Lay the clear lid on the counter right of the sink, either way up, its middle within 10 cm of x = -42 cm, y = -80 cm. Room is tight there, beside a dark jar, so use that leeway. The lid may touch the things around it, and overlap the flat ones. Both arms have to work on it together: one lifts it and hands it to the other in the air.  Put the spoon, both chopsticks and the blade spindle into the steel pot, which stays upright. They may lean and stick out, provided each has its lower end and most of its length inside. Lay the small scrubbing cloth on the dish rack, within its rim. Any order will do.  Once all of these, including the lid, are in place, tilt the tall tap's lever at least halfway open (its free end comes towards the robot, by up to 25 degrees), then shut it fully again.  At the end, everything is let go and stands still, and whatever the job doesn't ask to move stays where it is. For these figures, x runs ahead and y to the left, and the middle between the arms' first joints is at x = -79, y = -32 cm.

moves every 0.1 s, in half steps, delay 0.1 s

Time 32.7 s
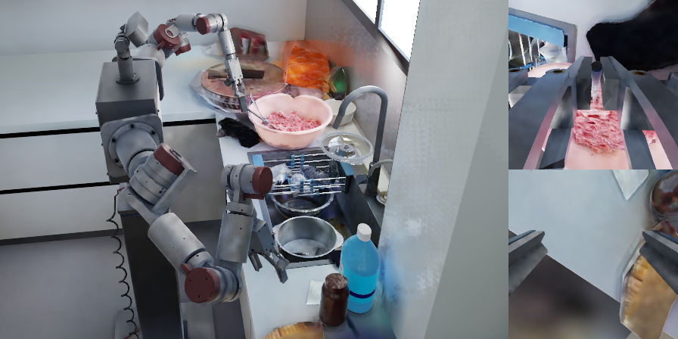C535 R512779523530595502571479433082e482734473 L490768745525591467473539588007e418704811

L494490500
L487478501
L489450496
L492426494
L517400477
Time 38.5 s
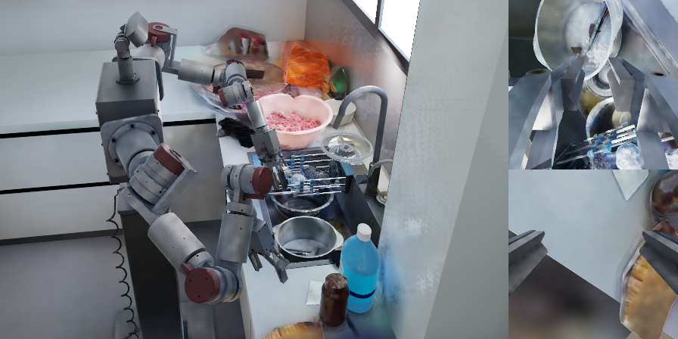C535 R512779523530595502571479433082e482734473 L522787644532589466423545545022e480718736

L490414591506476500500
L490416594506474500500
L488420596507474502500
L485428601507476502500
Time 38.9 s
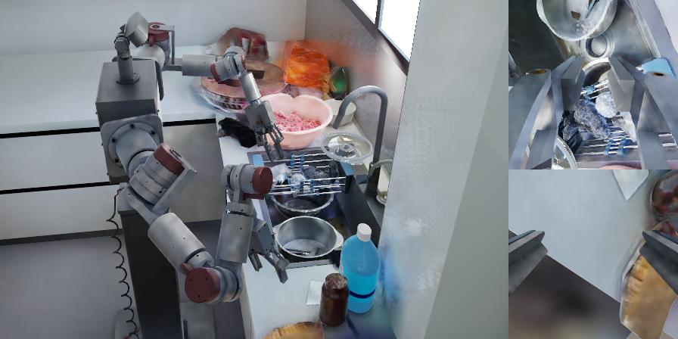C535 R512779523530595502571479433082e482734473 L519770664536591477415541531022e482709745

L482434604506476500500
L480446611506474500500
L477454613507474502500
L475464617507474502500e488490547
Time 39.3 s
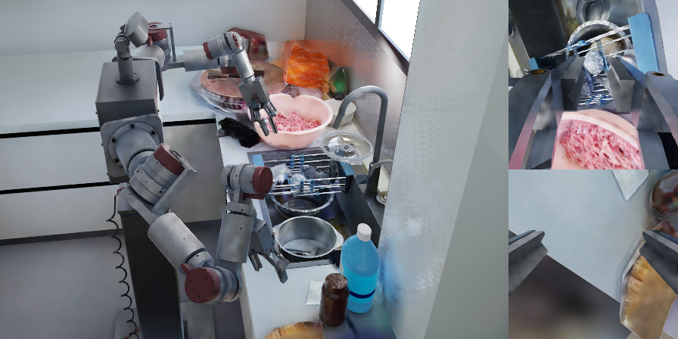C535 R512779523530595502571479433082e482734473 L514757687537592488409539516022e481702755

L474472619507474502500e484498551
L471486621507474502500
L470492620507474502500
L471492621505474503500
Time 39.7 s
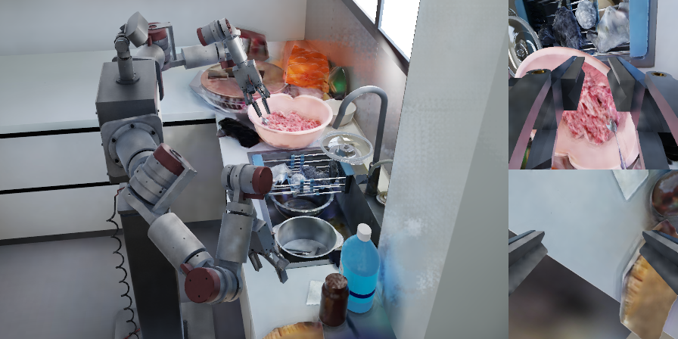C535 R512779523530595502571479433082e482734473 L508752712537593500407537499022e477700767

L469492623505476503500
L468494624507474502500
L469494623507474502500
L468494621505476503500
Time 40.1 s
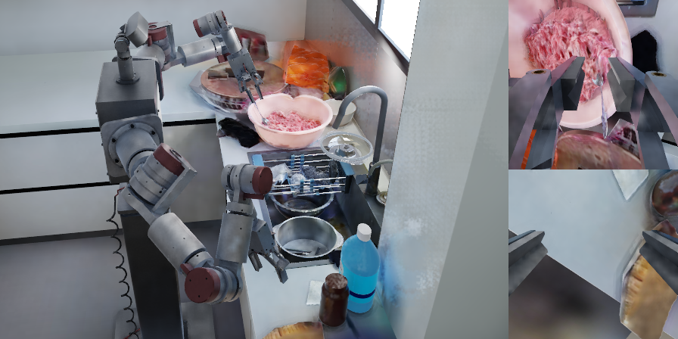C535 R512779523530595502571479433082e482734473 L501751738534593511408536484022e468700781

L467496620505476503500e428494576
L468508600503484500508e422500571
L472516583500490500508
L479518558500494500507
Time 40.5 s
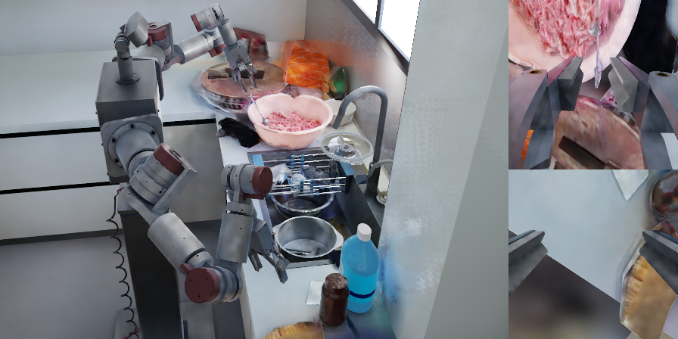C535 R512779523530595502571479433082e482734473 L495751761531593518410535473027e455701795

L485514534
L493506517
L497502505
hold
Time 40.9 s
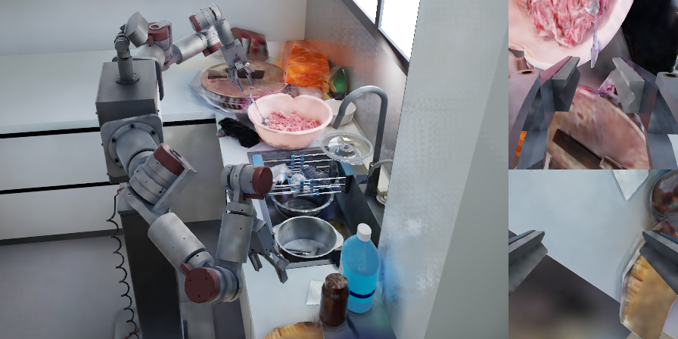C535 R512779523530595502571479433082e482734473 L492753767531593519411535471031e447703800

hold
L504508502
L508518503
L515538508501502502500
L521554511
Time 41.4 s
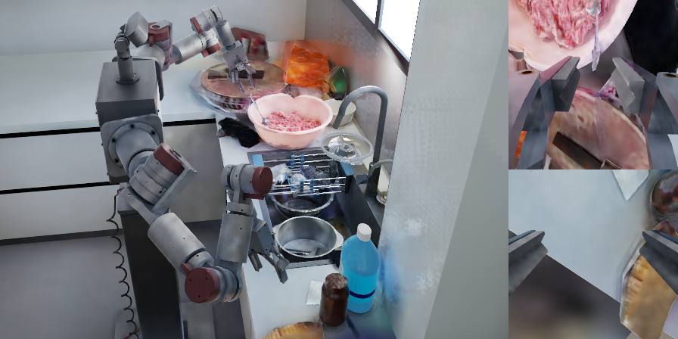C535 R512779523530595502571479433082e482734473 L494756767531593519411536472031e446704801

L516554512498500501496
L511548512
L506536510
L504526507e494518500
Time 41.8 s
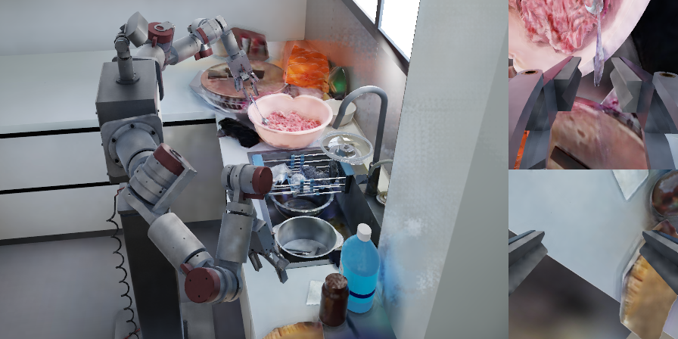C535 R512779523530595502571479433082e482734473 L498766769531593518411535473029e441707803

L501512504501500502471e502516499
L497506500501500502471
L499502498500500500485
L500500500500500500492
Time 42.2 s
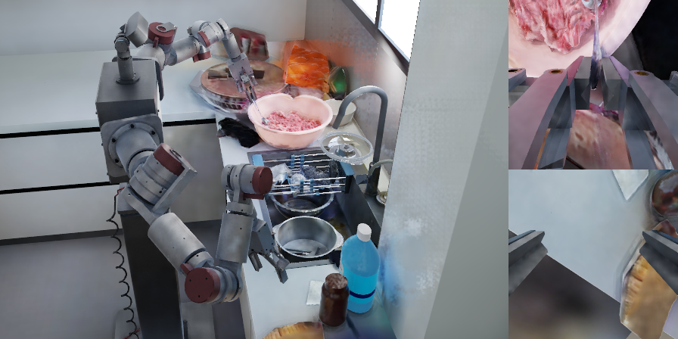C535 R512779523530595502571479433082e482734473 L498768770531593519410535473009e440709803

L500500500500500500492
L500500500500500500492
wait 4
L498488504
L494478508
L495450504
L497426503
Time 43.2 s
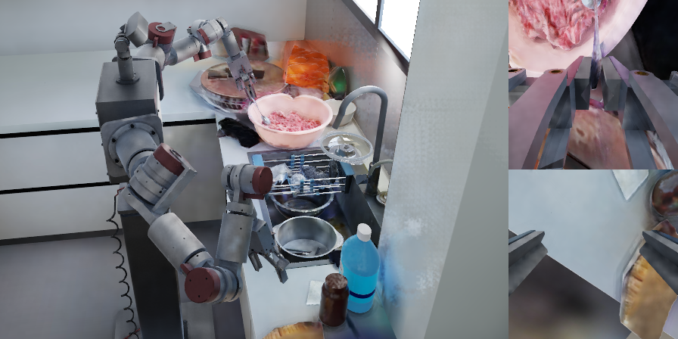C535 R512779523530595502571479433082e482734473 L497765771530593519410535472009e442708802

L516402478
L530388458500504497492
L535410419500514494492
L531438393502520493492
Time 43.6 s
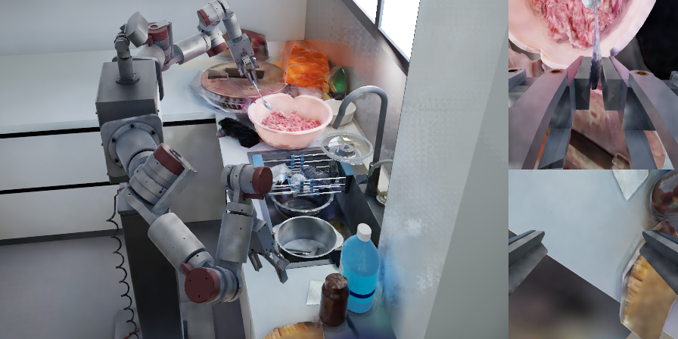C535 R512779523530595502571479433082e482734473 L500746765531593519410535474009e454701795

L523472378503526495492
L520492371505528493492e551454434
L517502371505528493492e546454431
L518500375503526492492
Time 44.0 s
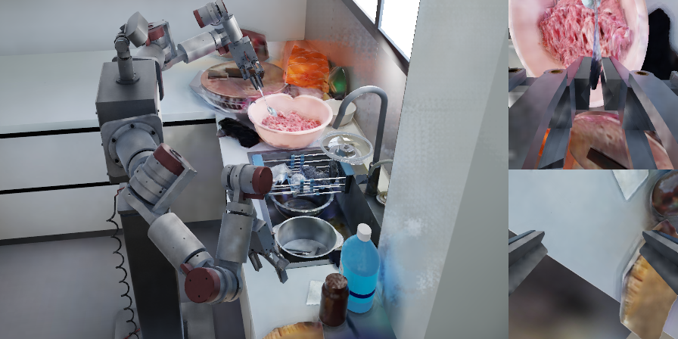C535 R512779523530595502571479433082e482734473 L504741743537592515408538488009e467693782

L515502372505528493492
L514502371505528493492
L515502372503526495492
L514504371503526495492
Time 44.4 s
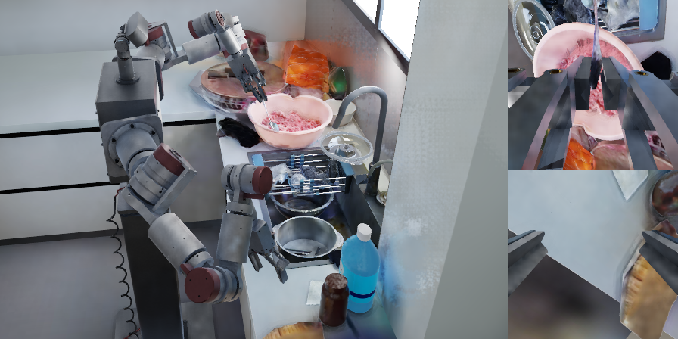C535 R512779523530595502571479433082e482734473 L508742716544589510410543507009e477688764

L515506372505528493492
L518510372505530493492
L525522377503530492492
L529532379503532492492
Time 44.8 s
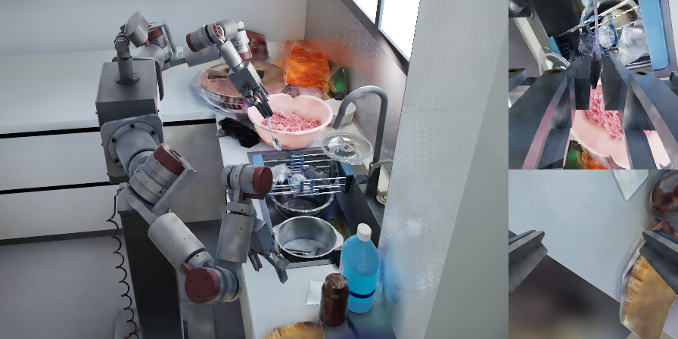C535 R512779523530595502571479433082e482734473 L512743689549587503415547526009e482686745

L536544386505532493492
L541552392505532493492
L546562401503534492492
L550568405503536492492
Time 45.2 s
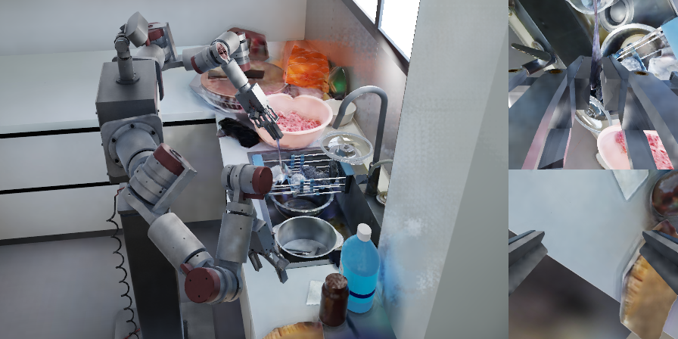C535 R512779523530595502571479433082e482734473 L521753662554583491430551550009e483691731

L551572410506534492492
L550574411505534493492e497554466
L550574411503536492492e494554468
L551576413503534492492
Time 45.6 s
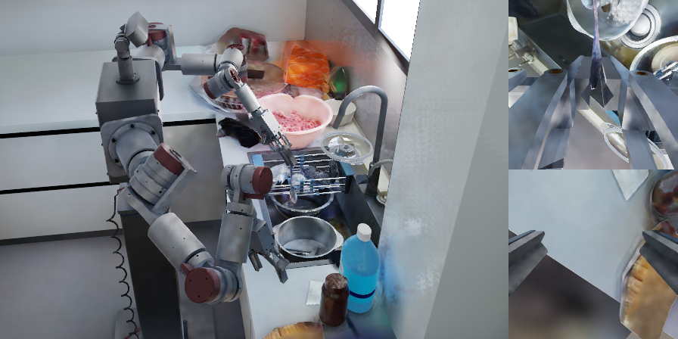C535 R512779523530595502571479433082e482734473 L532765645556581480448553567009e482700726

L548578415505532493492
L545580418503532495492
L534590436503524495492
L523598450502516496492
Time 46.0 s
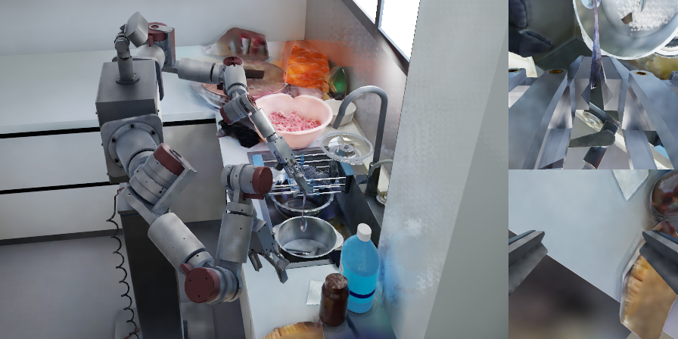C535 R512779523530595502571479433082e482734473 L544781626554578468472553580009e480709717

L510604470502512499492
L499604487
L496602495
L493600498
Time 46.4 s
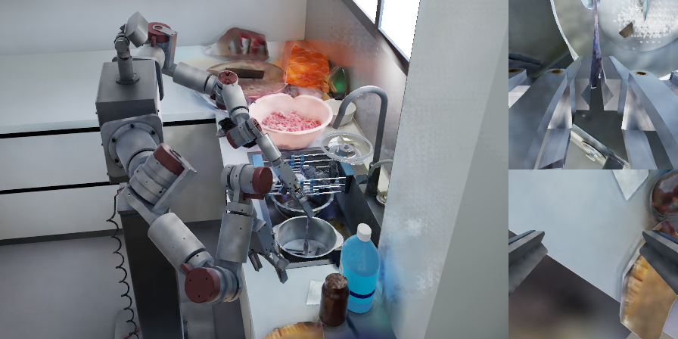C535 R512779523530595502571479433082e482734473 L547805620553577465479552582009e474721708

L493580498
L492560497
L495540497
L493530498
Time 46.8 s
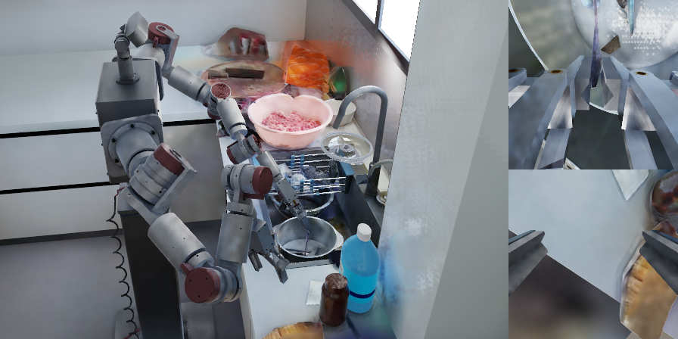C535 R512779523530595502571479433082e482734473 L547819620553577465479552583009e468730703

L496516498500502500516e498500494
L499506498500502500516e504494499
L504498502500500500512
hold
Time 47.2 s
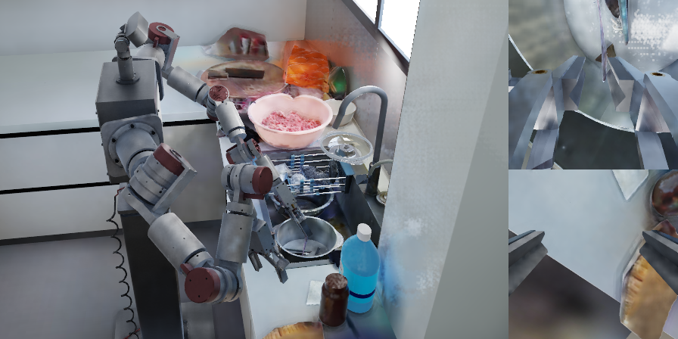C535 R512779523530595502571479433082e482734473 L546823619552577464480552583022e467731701

hold
hold
hold
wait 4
L493490504
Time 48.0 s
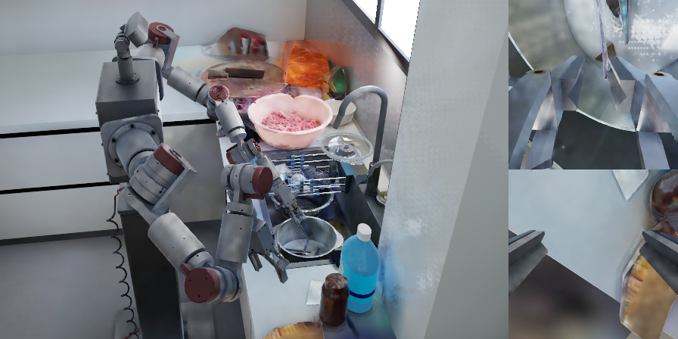C535 R512779523530595502571479433082e482734473 L546823619552577464480552583022e467730702

L488482508
L482462521
L471444531499498498500
L481428554496486498500
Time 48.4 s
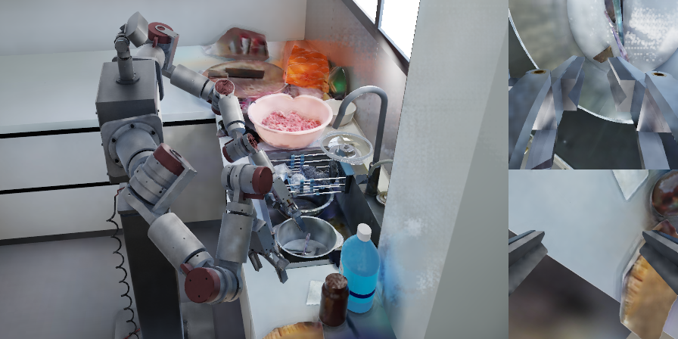C535 R512779523530595502571479433082e482734473 L541817622552578464479552583022e472728710

L494420575493472498500
L508420588492460497500
L515422596489452499500
L518426596487448501500
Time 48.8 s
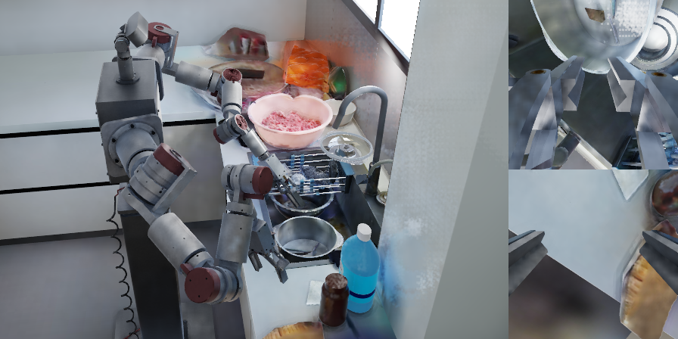C535 R512779523530595502571479433082e482734473 L540801638560575473459557571022e478724724

L522428598486446499500
L525438595486446499500
L530450591484446500500
L531464584483446502500
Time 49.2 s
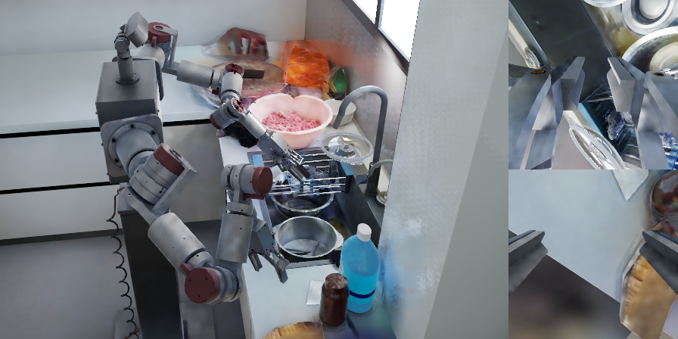C535 R512779523530595502571479433082e482734473 L545787658567573492435564541022e479721729

L536474580483444502500
L538482576483444502500
L541488573481446503500
L541494573484446503500
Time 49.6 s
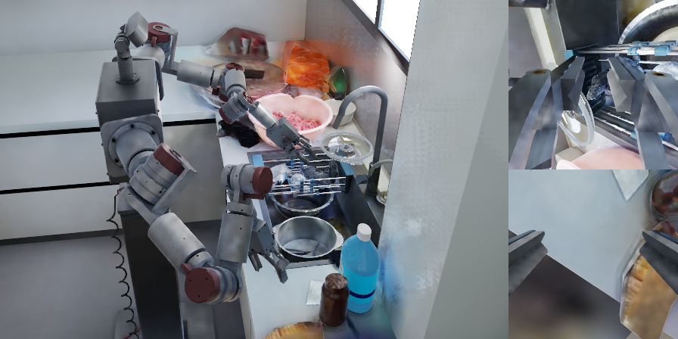C535 R512779523530595502571479433082e482734473 L553782676566575510425566501022e480720728

L540496576484444503500
L534502569490452501507
L530508567497462500507
L520508544500474500507
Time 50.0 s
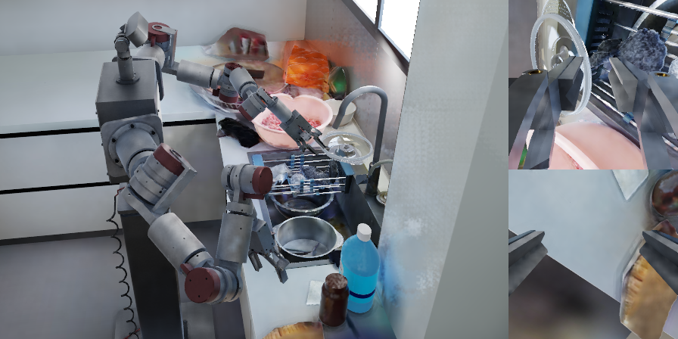C535 R512779523530595502571479433082e482734473 L561782693557577528431564466026e480718724

L512506526500484500500
L505502509
hold
hold
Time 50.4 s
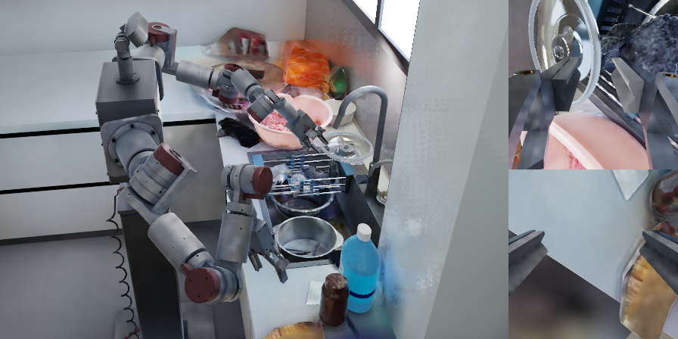C535 R512779523530595502571479433082e482734473 L564783698554577533434564460031e479717720

hold
L504506502
L510512505
L519526513
L527536519
